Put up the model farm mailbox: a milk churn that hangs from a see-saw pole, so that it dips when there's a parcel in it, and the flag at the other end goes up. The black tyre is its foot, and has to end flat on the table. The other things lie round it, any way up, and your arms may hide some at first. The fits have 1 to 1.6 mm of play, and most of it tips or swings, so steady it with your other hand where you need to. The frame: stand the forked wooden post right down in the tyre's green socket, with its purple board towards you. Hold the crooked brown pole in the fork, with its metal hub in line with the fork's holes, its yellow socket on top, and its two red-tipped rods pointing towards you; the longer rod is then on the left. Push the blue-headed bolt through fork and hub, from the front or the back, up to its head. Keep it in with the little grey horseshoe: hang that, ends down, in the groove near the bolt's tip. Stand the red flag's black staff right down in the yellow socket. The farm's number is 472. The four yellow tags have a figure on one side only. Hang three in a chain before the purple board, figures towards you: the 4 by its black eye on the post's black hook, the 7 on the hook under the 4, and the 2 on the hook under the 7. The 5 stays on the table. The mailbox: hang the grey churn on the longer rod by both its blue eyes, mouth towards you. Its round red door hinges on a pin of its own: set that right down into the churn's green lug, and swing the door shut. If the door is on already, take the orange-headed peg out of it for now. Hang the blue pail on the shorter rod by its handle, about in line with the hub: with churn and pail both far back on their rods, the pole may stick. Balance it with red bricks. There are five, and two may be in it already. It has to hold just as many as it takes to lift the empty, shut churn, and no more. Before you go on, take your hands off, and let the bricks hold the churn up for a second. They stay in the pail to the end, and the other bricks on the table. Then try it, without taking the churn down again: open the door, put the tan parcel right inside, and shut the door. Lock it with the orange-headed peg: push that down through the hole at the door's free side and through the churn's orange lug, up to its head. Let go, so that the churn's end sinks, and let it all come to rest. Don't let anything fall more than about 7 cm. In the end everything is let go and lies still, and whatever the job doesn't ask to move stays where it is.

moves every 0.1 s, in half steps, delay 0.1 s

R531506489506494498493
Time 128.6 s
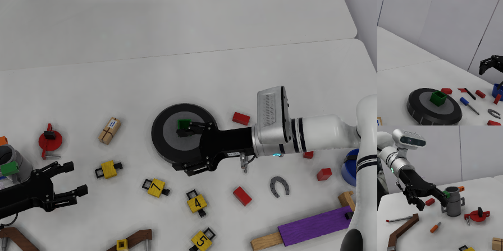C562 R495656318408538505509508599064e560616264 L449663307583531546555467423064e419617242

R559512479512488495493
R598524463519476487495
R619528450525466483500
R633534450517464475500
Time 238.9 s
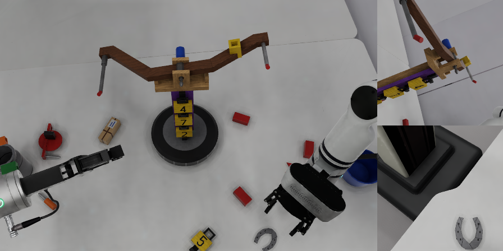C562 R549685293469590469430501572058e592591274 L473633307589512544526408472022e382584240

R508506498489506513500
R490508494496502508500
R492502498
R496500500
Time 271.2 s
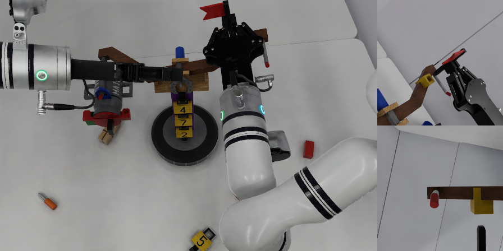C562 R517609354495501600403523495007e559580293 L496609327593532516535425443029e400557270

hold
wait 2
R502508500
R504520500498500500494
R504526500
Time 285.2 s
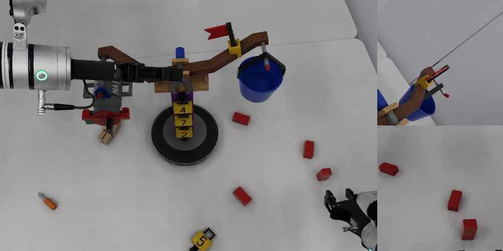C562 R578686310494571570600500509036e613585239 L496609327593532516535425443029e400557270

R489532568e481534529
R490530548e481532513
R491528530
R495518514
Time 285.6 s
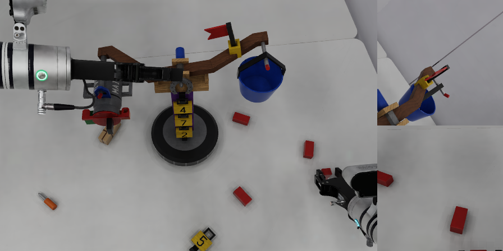C562 R577692320493571570599500510036e610590244 L496609327593532516535425443029e400557270

R496504508
R498500502500498502474
R500500502500498502474
R502500502500500500483
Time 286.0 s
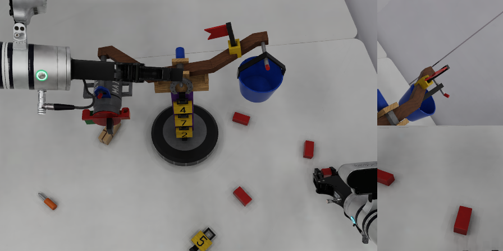C562 R576693321492571570599501511023e609591245 L496609327593532516535425443029e400557270

R504500500500500498491
R502500500500500500491
R500500498500500500491
hold
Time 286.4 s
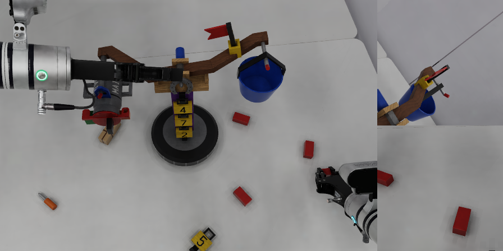C562 R577693321492571570599501511020e609591245 L496609327593532516535425443029e400557270

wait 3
R500478500
R500456500
R494428508502498500490
R483410511504496500490
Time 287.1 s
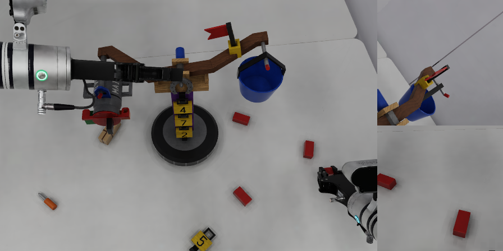C562 R576685320492571570599501511020e612585245 L496609327593532516535425443029e400557270

R465392518514490501490
R453380522524484501490
R443378525534478500490
R441386525536478496490
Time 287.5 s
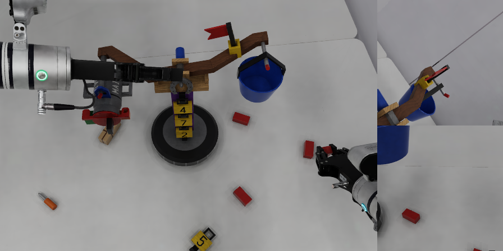C562 R568665324484562577598499520020e615576245 L496609327593532516535425443029e400557270

R435390529530474501490
R430388533524470509490
R430388533517466511490
R425392526511464515490
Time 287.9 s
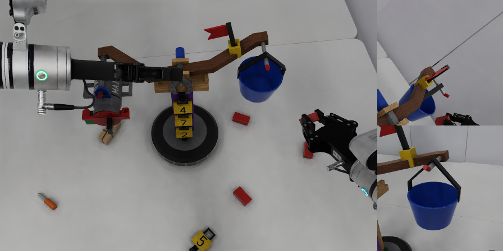C562 R552639331464543583591499541020e616568244 L496609327593532516535425443029e400557270

R427406528511472511490e497450530
R429424527514480503490e492470544
R442460531510488502490
R462494534504496502490
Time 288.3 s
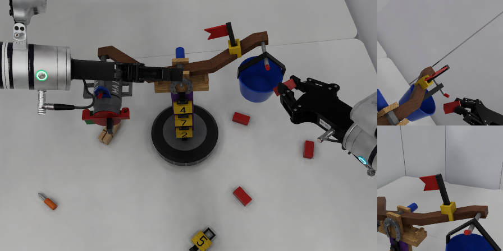C562 R538624336449534579584500554020e616562248 L496609327593532516535425443029e400557270

R483508519
R488498507
R498498504
hold
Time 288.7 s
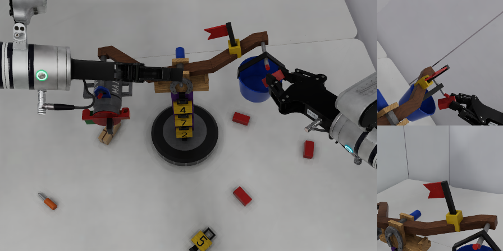C562 R536625339449535579584501554020e615564252 L496609327593532516535425443029e400557270

hold
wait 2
R498516510498500502490
R497532520
R495538522498498502490
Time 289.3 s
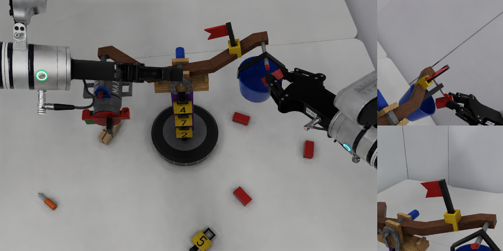C562 R537628341449535579584502554020e614566253 L496609327593532516535425443029e400557270

R493534520
R495532518
R495528516
R498516508498500502514
